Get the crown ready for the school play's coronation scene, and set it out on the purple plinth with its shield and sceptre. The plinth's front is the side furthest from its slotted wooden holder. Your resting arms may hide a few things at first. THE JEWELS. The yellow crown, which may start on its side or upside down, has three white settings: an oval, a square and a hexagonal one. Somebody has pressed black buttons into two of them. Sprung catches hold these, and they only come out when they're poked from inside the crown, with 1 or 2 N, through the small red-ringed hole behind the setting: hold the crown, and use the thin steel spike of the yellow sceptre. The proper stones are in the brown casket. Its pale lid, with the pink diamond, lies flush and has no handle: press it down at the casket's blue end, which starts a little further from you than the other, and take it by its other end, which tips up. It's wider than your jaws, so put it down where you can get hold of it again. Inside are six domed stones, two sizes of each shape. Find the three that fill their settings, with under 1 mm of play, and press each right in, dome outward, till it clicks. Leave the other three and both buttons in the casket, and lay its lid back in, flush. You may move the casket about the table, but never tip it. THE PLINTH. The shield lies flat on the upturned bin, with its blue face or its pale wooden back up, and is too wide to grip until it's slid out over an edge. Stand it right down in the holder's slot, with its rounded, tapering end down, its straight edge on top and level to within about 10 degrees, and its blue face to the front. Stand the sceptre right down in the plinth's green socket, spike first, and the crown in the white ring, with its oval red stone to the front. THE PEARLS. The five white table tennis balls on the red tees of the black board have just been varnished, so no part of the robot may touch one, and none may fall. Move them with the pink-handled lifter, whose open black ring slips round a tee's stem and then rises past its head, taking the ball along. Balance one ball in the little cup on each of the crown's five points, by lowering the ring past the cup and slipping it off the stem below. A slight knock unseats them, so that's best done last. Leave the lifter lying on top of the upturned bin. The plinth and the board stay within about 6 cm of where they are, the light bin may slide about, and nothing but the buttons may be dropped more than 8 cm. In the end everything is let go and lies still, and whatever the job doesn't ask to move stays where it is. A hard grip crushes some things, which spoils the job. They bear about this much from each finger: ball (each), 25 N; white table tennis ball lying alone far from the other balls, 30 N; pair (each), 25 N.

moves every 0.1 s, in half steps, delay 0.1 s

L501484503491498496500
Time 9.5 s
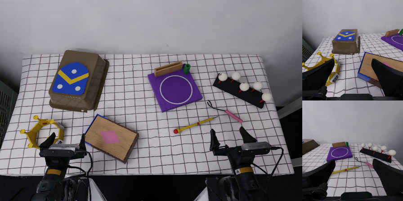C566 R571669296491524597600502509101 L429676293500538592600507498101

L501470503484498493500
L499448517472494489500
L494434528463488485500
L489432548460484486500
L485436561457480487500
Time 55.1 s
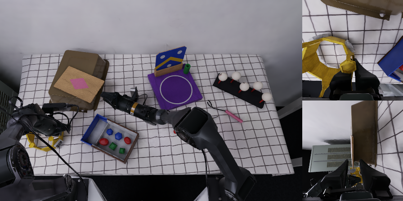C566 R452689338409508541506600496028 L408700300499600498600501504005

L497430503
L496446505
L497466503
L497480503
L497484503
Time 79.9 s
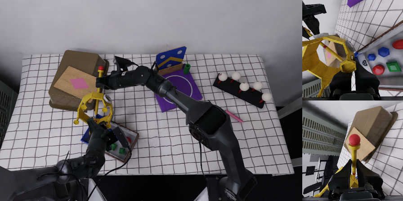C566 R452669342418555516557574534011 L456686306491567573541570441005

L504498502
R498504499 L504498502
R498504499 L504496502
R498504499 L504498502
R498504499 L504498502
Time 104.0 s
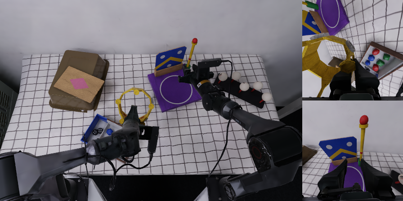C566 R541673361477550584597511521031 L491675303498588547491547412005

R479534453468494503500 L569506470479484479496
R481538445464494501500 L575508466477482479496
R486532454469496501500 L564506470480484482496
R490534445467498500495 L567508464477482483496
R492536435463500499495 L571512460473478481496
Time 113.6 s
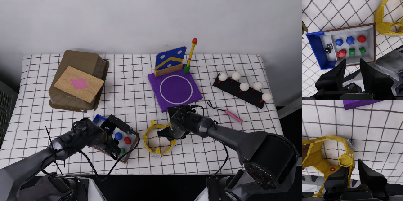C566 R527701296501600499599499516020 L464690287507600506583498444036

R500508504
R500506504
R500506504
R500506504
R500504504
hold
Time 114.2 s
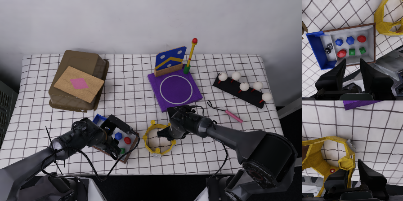C566 R527701296501600499599499516020 L464690287507600506583498444036

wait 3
R500500500
R500502500
hold
hold
R500500500500502500481
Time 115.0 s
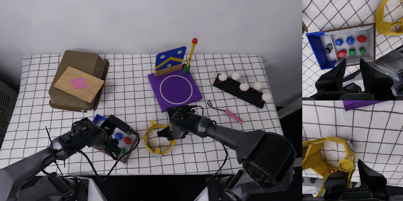C566 R527702297501600500599499517020 L464690287507600506583498444036

R500500500500502500481
R500500500500502500495
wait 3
R500480500
R501460498
R498442499
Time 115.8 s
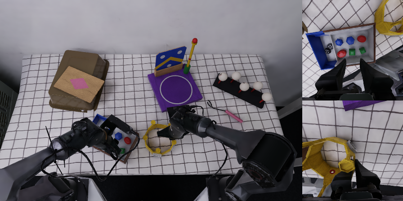C566 R528701296502600499599499516004 L464690287507600506583498444036

R495430502
R494444504
R495464502
R495480502
R492484503
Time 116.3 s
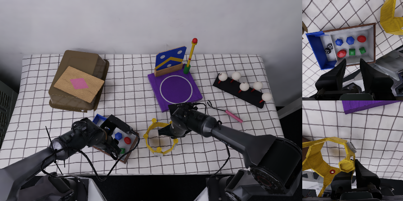C566 R528694296502600499599498516005 L464690287507600506583498444036

R491484505
R491484505
R492486503
R496492500
R498496499
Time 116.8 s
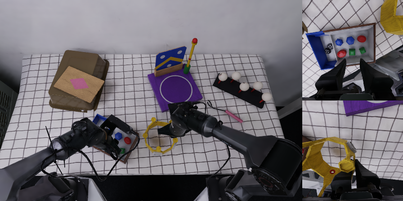C566 R527692297501600500599499516005 L464690287507600506583498444036

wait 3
R508500501500504500497 L499500502
R514500502 L500500504
R519502502498506499497 L500500504
R523506502496508498497 L500500504
R527508499497508497497 L500498504503500499500
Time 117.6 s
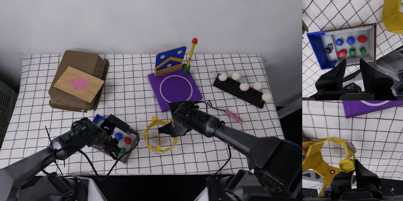C566 R528691298500600501599500514005 L464690288507600506583498444036

R528508497495508496497 L502498505
R526508496495506496497 L500500504
R521508496497504497497
R515508496
R511508496
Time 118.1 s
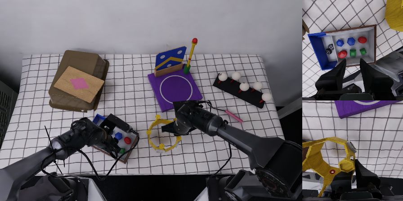C566 R531691298501600500599499511005 L464690288507599507583498445036

R509508495
R509508495
R508508497
R507506499
R504502500
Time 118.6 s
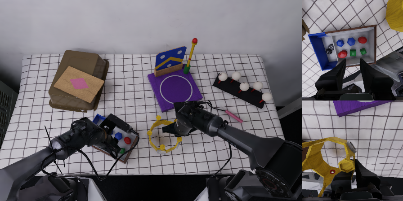C566 R532692297502600499599498510005 L464690288507599508583498444036

hold
hold
hold
L503526499496502505500
L503548497491502509500
L502546495491502509500
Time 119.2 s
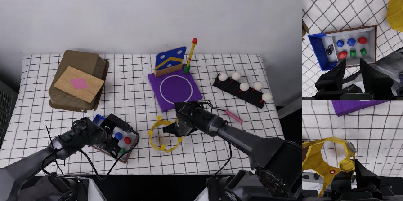C566 R532692297502600499599498510005 L464692289506600507583499444036

L501546494491502509500
L502546495492502507500
L502546495492500507500
L501540494493500506500
L501528494494498504500
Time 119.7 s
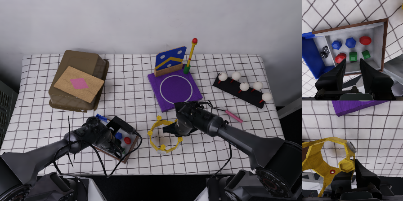C566 R532692297502600499599498510005 L464701289501600502582500443036

L501524494
L499524493
L499526493
L499526493
L500524496
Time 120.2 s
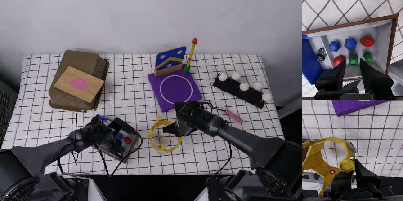C566 R532692297502600499599498510005 L464705289501600502582501443036

L501522494
L499516493
L499512493
L499510493
L499508493
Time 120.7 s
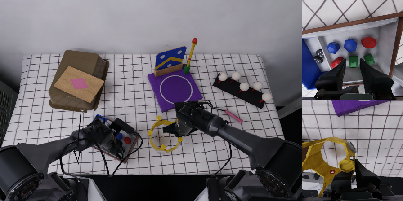C566 R532692297502600499599498510005 L465706289501600502582501443036

L497508492497500503474
L497508492497500503474
L499506493497500503486
L499506493497500503486
L499506493497500503486
L499504493
L499504493
L499506493
L499506493
L499504493
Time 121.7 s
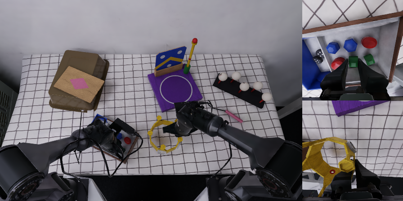C566 R532692297502600499599498510005 L464707289500600502582501443025

L499504493
L499504493
L499504493
L499504493
L499504493
L499504493
L499504493
L499504493
R492496514499506506497 L498478495
R482492529497514512497 L496452494
R467484549495522520497 L498430499500500500490
R452480562495526526497 L502414510506498496490
R445482569493528530497 L507428527518502489490
R443486573490528531497 L510446542528504482490
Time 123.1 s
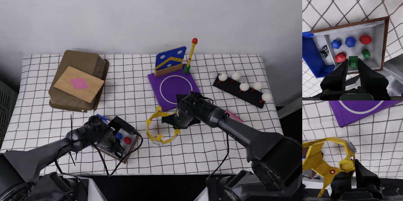C566 R528689307490600498599510496005 L465697289501600502582501442025

R456490553491520525497 L507466538525504483490
R456494555491518525497 L508474545530506483490
R450494561492520527497 L509476552535508481490
R454496554493516525497 L509476548532508484490
R452498557492518527497 L510472551536508483490
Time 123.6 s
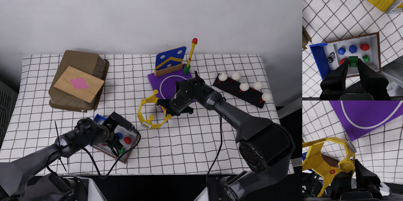C566 R520688319473596495595525481005 L466694296512598519580502440025

R448498566490518531497 L510470555539510482490
R455498561492516527497 L508470550535508485490
R449504560491516529497 L510468551535510485490
R442510561489516530497 L512464551538510484490
R447512553489514528497 L510466546533510486490
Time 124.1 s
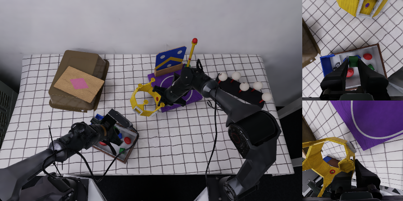C566 R510691332455589493585541467005 L468691304523590538576508436025

R446516542488510526497 L511462549537510486490
R445520534488508526497 L511458553544512485490
R456514524492506518497 L514452557549514483490
R474506514495504511497 L516444558554516483490
R487496509499502506497 L516440553553516484490
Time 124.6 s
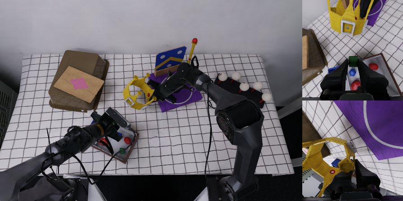C566 R504695336445583490579547460005 L470687313534575557572519433025

R490494508 L515440549553518484490
R490494508 L515442544554518487490
R490494508 L518446539554518487490
R492496507 L515460531546516490490
R496498505 L513468525539514491490
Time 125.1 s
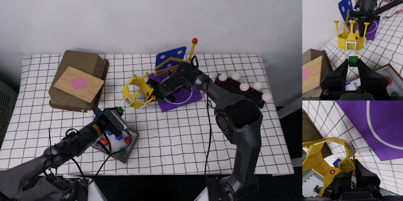C566 R502694337444582490578549460005 L473681320547552572565535432025

L513476524525510494490
L517480521517506497490
L516484518510502498490
L511480518508500497490
L512478521509500495490
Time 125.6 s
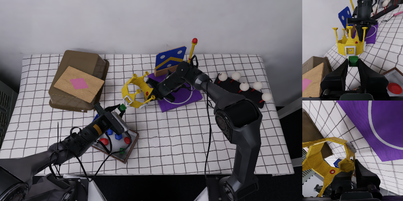C566 R502694337443582491578549460005 L475682321550548572562538432025

L513478524509500495490
L515478524509500495490
L513478524509500495490
L509476519509498495490
L506476516509498495490
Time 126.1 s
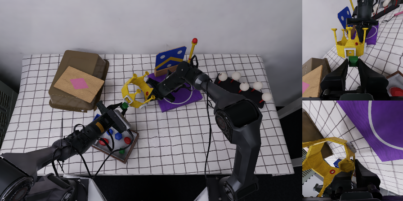C566 R502694337443582491578549460005 L476682323550548572562538432025

L505476513507498494490
L505476513507500494490
L505476513507500494490
L505476513507500494490
L502480510506500496490
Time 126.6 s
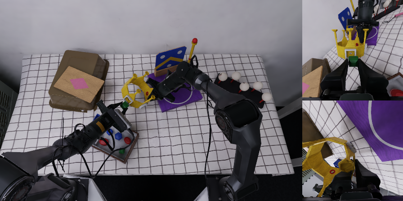C566 R502694337443582491578549460005 L477681324550546573563539432025

L499486506
L498490504
L499492502
L502492501
L500494500
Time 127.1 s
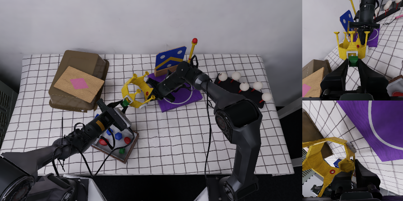C566 R502694337443582491578549460005 L477680325551545574563539433025

hold
hold
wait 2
L500504504
L501506512
L502506516500498500490
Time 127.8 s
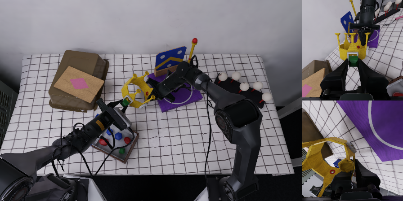C566 R502694337443582491578549460005 L477679326551544574563539433025

L503510512
L501510507
L502510505
L502512505
L505512504
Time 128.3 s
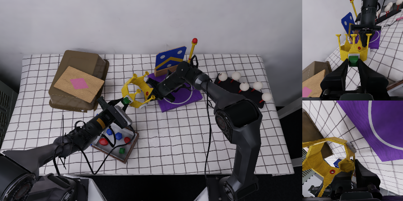C566 R502694337443582491578549460005 L478679327551543574564539434025

L505512504
L505510504
L505510504
L504510502
L502510501
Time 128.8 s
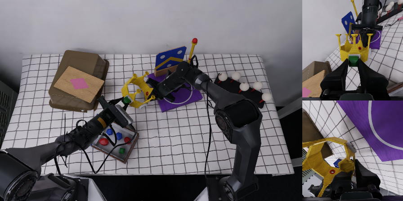C566 R502694337443582491578549460005 L478679328551543575564539434025

L502510501
L502510501
L502508501
L501506498
L501504498
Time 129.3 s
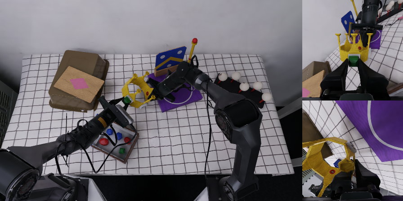C566 R503694337444582491577549460005 L478680328550543575564539434025

L501504498
L501504498
L501504498
hold
hold
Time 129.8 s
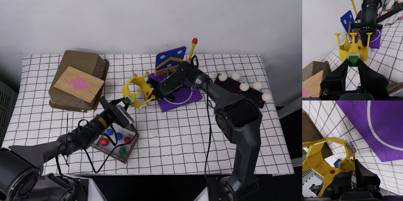C566 R503694337443582491577549460005 L479680328550544574564539434025

hold
L498500499
L496500498
L498502499
L500502500
L499502502
L501502503
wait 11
L501502503
L505502504
L506502507
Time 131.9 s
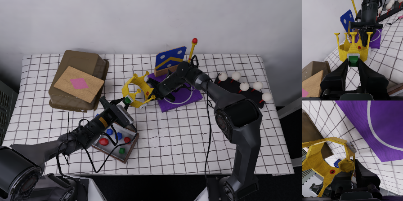C566 R503694337443582491577549460005 L479681329550544574564539434025

L506502507
L506504507
L506504507
L506504507
L506504507
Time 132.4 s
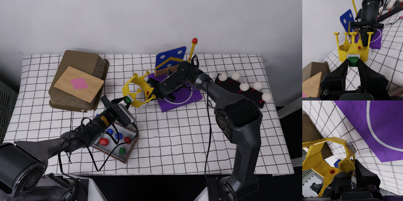C566 R503694338443582491577549459005 L480682330550544575564539434025

R498500495 L504504506
R496500494 L503502503
R495500491
R495500491
R495500491
R497500492
R496500494
R496500494
R496500494
R496500494
R496500494
R496500494
R496500494
R496500494
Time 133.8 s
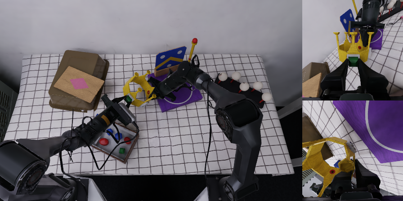C566 R504694339444582492577549459005 L480682331550544575564539434025

R496500494
R498500495
R498500495
R498500495
R498500495
R498500495
R498500495
R497500497
R498500495
R497500497
R497500497
R497500497 L500502500500502500514
R497500497 L500502500500502500512
L501500498500500500507
R502498505
R502498505
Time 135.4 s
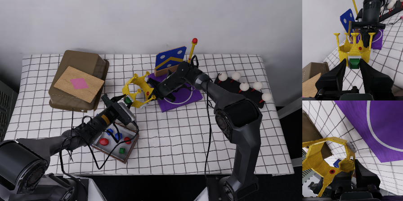C566 R503695338444582491578549460004 L480682331550544574564539434036

R502498505
R502498505 L486490478
R502498505 L470478460
R502496501495510502497 L470474445500506509500
R507496508492520503497 L477472439503510519500
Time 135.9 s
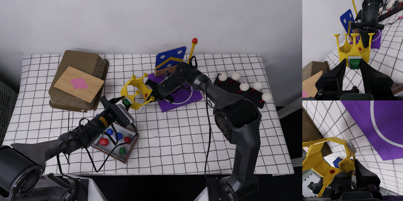C566 R500693333442581486578549461004 L478678326551544574562541433036

R513494515482536505497 L488490449499516530500
R515494516475546506497 L499508458498520539500
R515494516471550507497 L505518465498522543500
R513488519470552508497 L511518466497526545500
R509480528469558510497 L513520462497528545500
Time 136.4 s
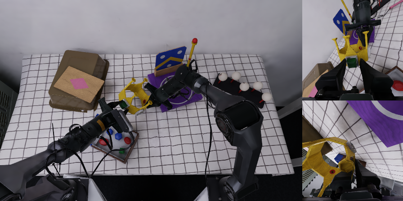C566 R499693326439576479571542444005 L478678322547555568545552427036

R503472537471562511497 L514524458495530544500
R500468544471566511497 L515532452493534545500
R496462553470570513497 L515536447490536546500
R499462550470566513497 L501540450488532547500
R511478534469556510497 L491538456488528547500
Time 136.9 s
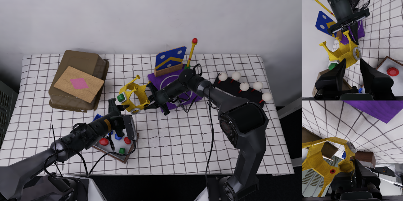C566 R495686324425564482545529416005 L482681315542572556509558419037

R522494530465552504497 L494528460489528543500
R524498530465550504497 L494526460488528541500
R525496533463550503497 L489524460488530541500
R525496533463550503497 L488524459488530541500
R525496531463550503497 L487524457486530540500
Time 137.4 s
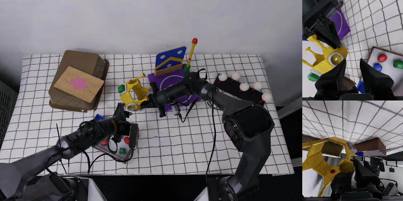C566 R494683322419556485525511404004 L483684309532584544480552417037

R526496529462550502497 L487524457485528539500
R527496532461548504497 L485522456485530539500
R528498535461548504497 L483522455485530539500
R530498536461548504497 L481522454483530538500
R531500534462544502497 L480520458483528538500
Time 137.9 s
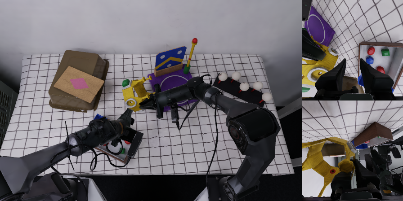C566 R493679321412547491503485401004 L482686302517593531453536419037

R530506536471536500497 L482516468487522529500
R530510536478530499497 L481514469487518525500
R529510533482528496497 L482512472488518521500
R529510533484526497497 L482512472487518523500
R531512534485524495497 L482512472488516521500
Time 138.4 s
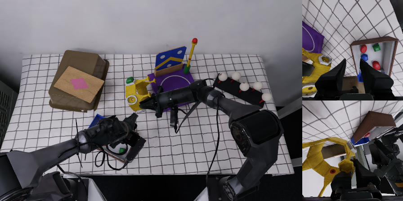C566 R493677321410543495492471405004 L482688299507597524438523425037

R531516534490520493497 L482512472488514521500
R531518534493518492497 L482512472488514521500
R529518533494516493497 L482510477491512516500
R529518533494516493497 L483508484493508510500
R529518533494516493497 L484506486495504506500
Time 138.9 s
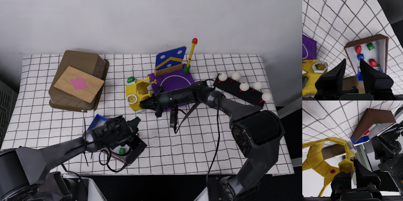C566 R494676322409542496489469406004 L481689296500598519431513429037

R524516529497514492497 L485506489495502506500
R516514518498510495497 L485506489495502506500
R507510508 L485506489496502505500
R504504502 L489504491
L491504491
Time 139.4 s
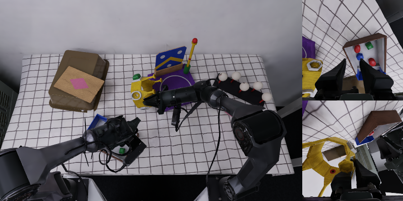C566 R497678325410545502482467407004 L480689295498598518430511430037

L493502492
L495502496
hold
hold
hold
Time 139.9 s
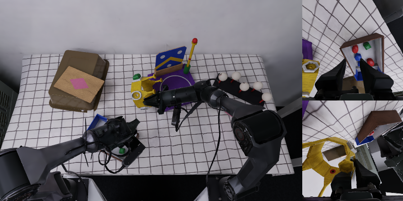C566 R497678326410545502482467407004 L479690294497599517430510429037

hold
L497522501496502505500
L495546502491504509500
L497546501491504509500
L497548501494502508500
L503546503496502505500
L503546503496502505500
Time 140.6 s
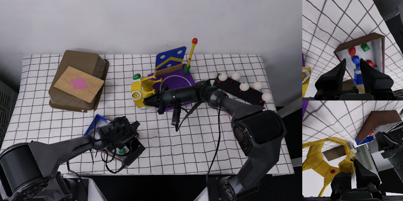C566 R497678326410545502482467407004 L478697293491599511428502431037

L502542505496504505500
L502530505
L502526505
L503524503
L503526503
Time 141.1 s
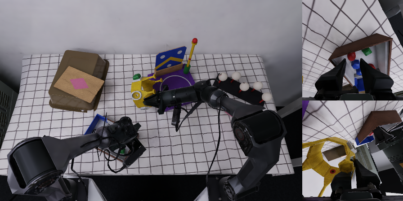C566 R497678326411545502482467407004 L478703293489599509427498432037

L502526505
L502526505
L502524505
L500520504
L500514504
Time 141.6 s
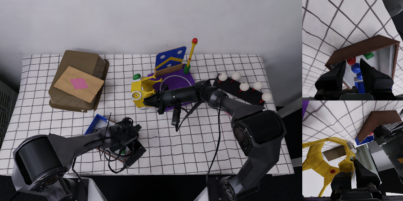C566 R497678326411545502482467407004 L478706293490599509427498432037

L499510506
L499508506
L499508506502498501474
L500506504502498501474
L501504503502500501486
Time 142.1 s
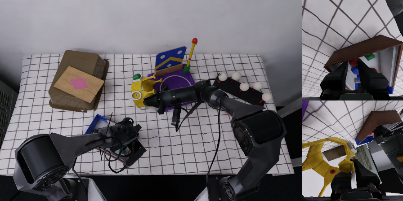C566 R497678326411545502482467407004 L478706293489599509427499431025

L501504503500500500486
L501504503500502500486
L501504503
L502504501
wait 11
L502478501
L500454500
L499426502500498500490
L498404504502496496490
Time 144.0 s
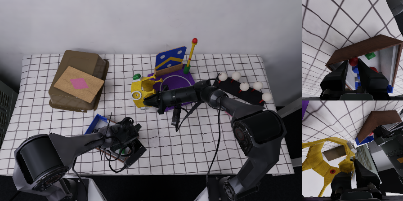C566 R497678326411545502482467407004 L478701295489599511427499431025

L497414507506484492490
L496432509509476484490
L498446514512466479490
L498452519513462477490
L502454525514462473490
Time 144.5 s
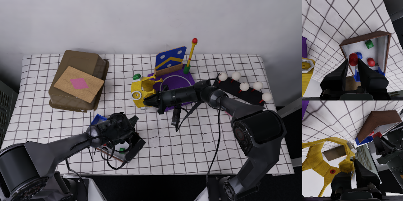C566 R497678326411545502482467407004 L477691298495599516438510422025

L507454529517462472490
L511452534518462471490
L513448534516462470490
L511446538517462468490
L512442541517462468490
